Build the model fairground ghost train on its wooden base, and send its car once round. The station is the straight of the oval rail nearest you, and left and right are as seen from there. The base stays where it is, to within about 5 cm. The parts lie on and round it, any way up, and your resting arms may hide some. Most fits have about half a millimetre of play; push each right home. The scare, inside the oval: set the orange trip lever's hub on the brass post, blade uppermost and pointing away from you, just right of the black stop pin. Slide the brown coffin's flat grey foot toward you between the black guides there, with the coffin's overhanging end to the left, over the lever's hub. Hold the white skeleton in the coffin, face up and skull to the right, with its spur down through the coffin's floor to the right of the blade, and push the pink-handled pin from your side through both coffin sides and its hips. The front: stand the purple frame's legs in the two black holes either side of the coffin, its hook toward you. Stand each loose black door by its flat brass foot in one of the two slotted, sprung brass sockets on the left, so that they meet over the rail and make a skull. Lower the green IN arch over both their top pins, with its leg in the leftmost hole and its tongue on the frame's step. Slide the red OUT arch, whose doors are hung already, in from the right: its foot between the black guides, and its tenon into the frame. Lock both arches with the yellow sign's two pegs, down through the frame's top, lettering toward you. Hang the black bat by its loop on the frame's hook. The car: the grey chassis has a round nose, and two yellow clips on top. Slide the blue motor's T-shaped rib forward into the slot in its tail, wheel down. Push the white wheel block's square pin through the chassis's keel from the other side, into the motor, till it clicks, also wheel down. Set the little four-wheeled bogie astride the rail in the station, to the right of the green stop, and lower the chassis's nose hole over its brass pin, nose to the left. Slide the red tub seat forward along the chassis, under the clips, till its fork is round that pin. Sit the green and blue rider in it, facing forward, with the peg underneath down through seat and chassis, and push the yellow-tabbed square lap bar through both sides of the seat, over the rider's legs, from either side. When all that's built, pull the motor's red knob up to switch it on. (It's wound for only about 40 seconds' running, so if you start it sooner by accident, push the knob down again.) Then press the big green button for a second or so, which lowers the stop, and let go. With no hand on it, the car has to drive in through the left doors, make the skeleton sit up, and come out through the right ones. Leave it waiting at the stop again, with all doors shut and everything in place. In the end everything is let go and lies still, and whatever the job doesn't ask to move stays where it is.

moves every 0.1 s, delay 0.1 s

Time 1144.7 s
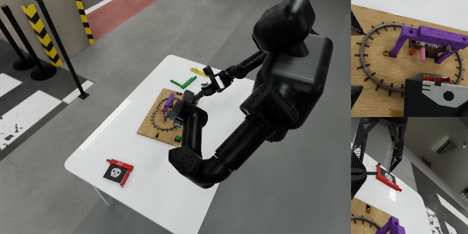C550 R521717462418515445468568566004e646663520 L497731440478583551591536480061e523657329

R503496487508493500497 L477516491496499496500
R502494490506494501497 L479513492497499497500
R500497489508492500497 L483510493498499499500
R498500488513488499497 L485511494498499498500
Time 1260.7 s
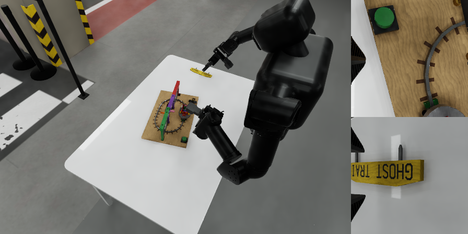C550 R556756585457587526449500414052e636643532 L530759437471594516548500588000e574693350

L499514499
L497513499
L494513500
L492507500e488499498
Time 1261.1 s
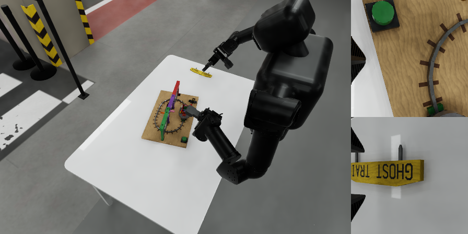C550 R556756585457587526449500414052e636643532 L528765437471594516548499588000e572693350

L493502500e487498497
L492500500
L493500501
L490500500
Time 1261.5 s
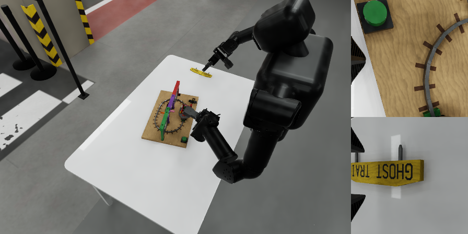C550 R556756585457587526449500414052e636643532 L527766437472595516548499588000e569693350

L487499500
L484498500
L482497500500498503500
L479496500500497503500
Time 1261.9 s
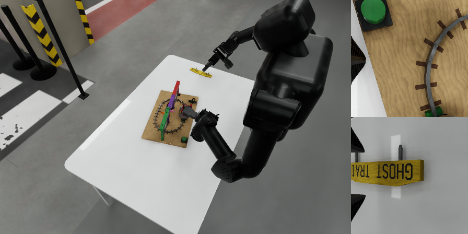C550 R556756585457587526449500414052e636643532 L527767438474595517550499587000e567692350

L477496500500497503500e486498500
L500500500500500500500
hold
L503501499
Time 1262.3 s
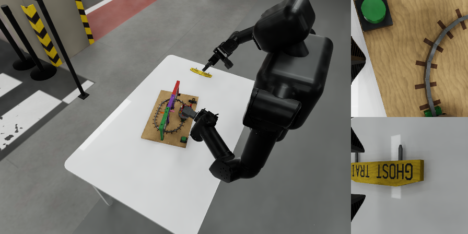C550 R556756585457587526449500414052e636643532 L527766438474595517550498587000e566692350

L503501499
L503500501
hold
hold
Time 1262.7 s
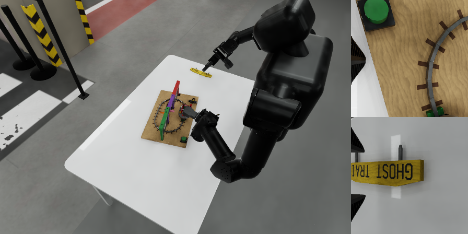C550 R556756585457587526449500414052e636643532 L527766438473595516550499587000e567692350

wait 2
R498506501
R496511503
R493513502500500501500
R493512503
